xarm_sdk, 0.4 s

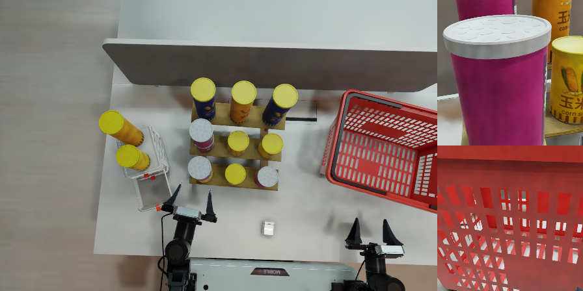R 248 -302 172, 100 0 -4, 0 -100 -4, 88. L 334 271 239, 98 -18 -5, -18 -98 0, 88. Camera 315 193 1079, 19 1 -98, 4 -100 -1
right.set_servo_cartesian([248.2, -302.2, 172.3, -137.8, -87.0, -42.4])
right.set_gripper_position(850)
left.set_servo_cartesian([333.8, 271.1, 239.5, 174.9, -86.9, -5.4])
left.set_gripper_position(850)

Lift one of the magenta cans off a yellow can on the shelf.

left.set_servo_cartesian([376.8, 258.7, 229.4, 174.6, -86.9, -5.1])
